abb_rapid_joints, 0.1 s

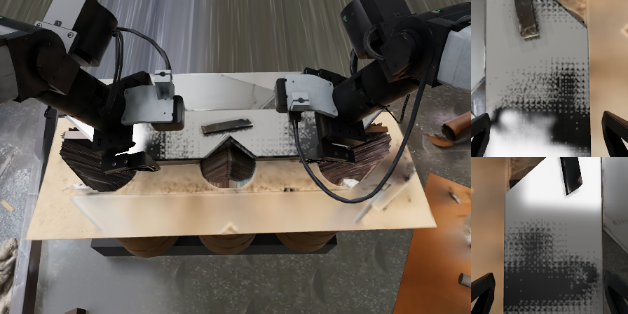R joints 19 102 77 -49 -23 -72, 340 -120 116, 11 45 -88, 99 5 15, 98. L joints -20 99 72 -45 22 66, 332 121 112, 14 -45 -88, -99 -3 -14, 98. Camera 48 7 562, 48 -3 -88, -2 -100 3
T_ROB_R: MoveAbsJ [19.4,101.6,76.6,-48.8,-23.2,-72.0], vmax, fine, tool0;
T_ROB_R: g_MoveTo 98.2;
T_ROB_L: MoveAbsJ [-20.3,98.7,72.0,-45.3,21.9,66.2], vmax, fine, tool0;
T_ROB_L: g_MoveTo 98.2;

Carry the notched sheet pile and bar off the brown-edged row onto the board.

T_ROB_R: MoveAbsJ [19.1,102.9,78.2,-49.1,-23.0,-71.7], vmax, fine, tool0;
T_ROB_L: MoveAbsJ [-19.9,99.7,73.7,-45.6,21.5,66.1], vmax, fine, tool0;
